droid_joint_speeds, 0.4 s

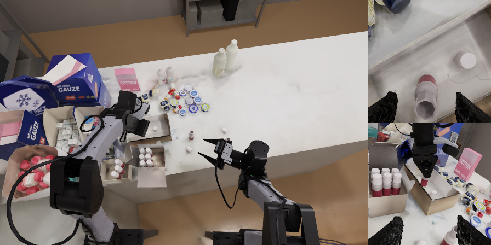R joints -2 87 25 45 -69 -31, 310 -85 156, 39 91 -12, 90 -35 26, 50. L joints -6 110 78 -40 4 11, 424 174 69, 31 -11 -94, -31 -95 0, 54. Camera 52 -23 878, 44 1 -90, 3 -100 0

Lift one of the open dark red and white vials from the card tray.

[0.00, 0.00, 0.00, 0.00, 0.00, 0.00, 0.47, 0.00, 0.00, -0.01, 0.01, 0.00, 0.01, 0.58]
